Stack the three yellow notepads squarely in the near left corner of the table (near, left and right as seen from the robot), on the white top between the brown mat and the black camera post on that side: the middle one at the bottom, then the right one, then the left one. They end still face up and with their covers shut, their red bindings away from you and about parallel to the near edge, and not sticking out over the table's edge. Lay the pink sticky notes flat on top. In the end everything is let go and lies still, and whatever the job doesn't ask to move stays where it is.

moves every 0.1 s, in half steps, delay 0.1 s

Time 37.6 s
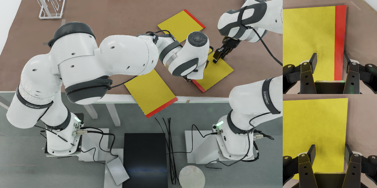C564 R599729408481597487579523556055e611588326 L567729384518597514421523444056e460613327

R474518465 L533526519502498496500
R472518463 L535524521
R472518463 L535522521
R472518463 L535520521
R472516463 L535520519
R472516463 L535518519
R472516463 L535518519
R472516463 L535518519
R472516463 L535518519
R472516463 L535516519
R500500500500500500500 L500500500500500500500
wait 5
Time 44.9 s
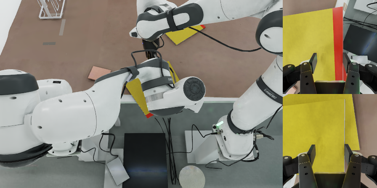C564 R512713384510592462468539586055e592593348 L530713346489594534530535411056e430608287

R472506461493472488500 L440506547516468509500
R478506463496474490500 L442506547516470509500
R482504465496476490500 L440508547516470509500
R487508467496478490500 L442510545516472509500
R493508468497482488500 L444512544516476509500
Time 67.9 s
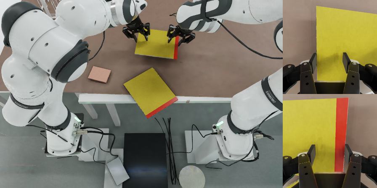C564 R539716426466594504593534484055e604589336 L500714431529596497595471489056e441599333

R439472393506528504500 L534486414495538484500
R439470397506526504500 L536490410495540486500
R442468398508526506500 L538494406493540488500
R444466404508526506500 L538498402491540488500
R446464408510528506500 L538500398492540490500
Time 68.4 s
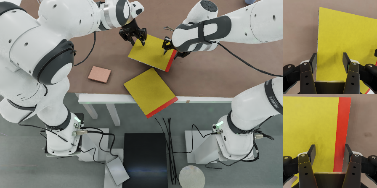C564 R533717407469595508589532467055e606588323 L496712422530595493591469472056e434595329

R446462414510528506500 L538502398492540492500
R448458418512528507500 L538502396492540492500
R451456422514526507500 L535504392492538494500
R453454428514526507500 L533504390492538494500
R455452430516528509500 L533504388492538496500
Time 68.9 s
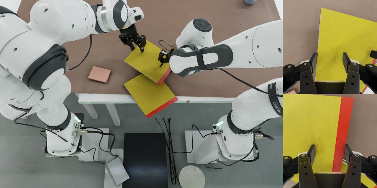C564 R528719388473596512582529450055e608590310 L496711412529595486583468455056e431594324

R457452434516528509500 L533506386492538496500
R461452434516528509500 L533506384492538496500
R465452435516528509500 L533508380492536494500
R467452437516528507500 L533510378492536494500
R471452441516528507500e547566374 L533510378492536494500e484504455
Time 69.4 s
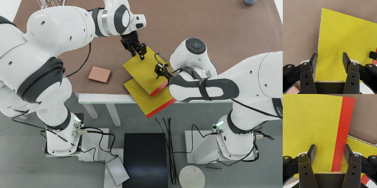C564 R523719370477596517572529437055e612594295 L496711400525595481574468440056e430595317

R476452447516526509500e549572376 L531510379492534496500e482504459
R481452475516520509500 L528510399490528496500
R481452483518518509500 L524514405490526496500
R482454491516516509500 L520516409490524496500
R482458493516516509500 L518518409488524499500
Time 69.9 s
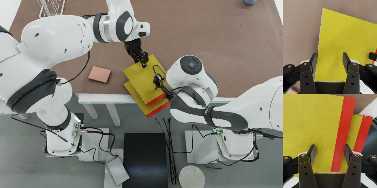C564 R521718356480596521562529427055e617601282 L499710390523595478564469430056e427595312

R482462497514514507500 L516520413490522498500
R484464505516512507500 L514522417490520498500
R484466511516510507500e517548441 L513522423490518498500
R487466517516508509500 L511522427490516498500
R489470522516508507500 L511526431490514498500
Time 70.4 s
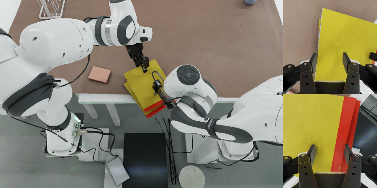C564 R519719349482596522557529423055e620604278 L500711384521595476559468426056e426595310

R491472526516508507500 L511528435490512498500
R491474530516506507500 L511528439490512498500
R493476534514506507500 L511530441490510498500
R494476540516504507500 L512530445492510496500
R494474542516504507500e498534460 L512528449492508496500
